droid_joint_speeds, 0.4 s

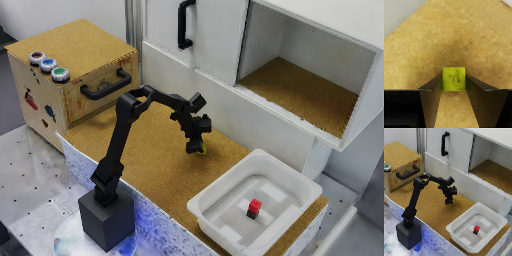R joints -3 114 73 -31 21 43, 423 -80 32, 29 -37 -88, -76 -65 2, 28. Camera -565 -838 1184, 59 48 -65, 67 -74 6

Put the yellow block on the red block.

[0.00, -0.08, 0.13, -0.21, 0.00, 0.00, 0.81]
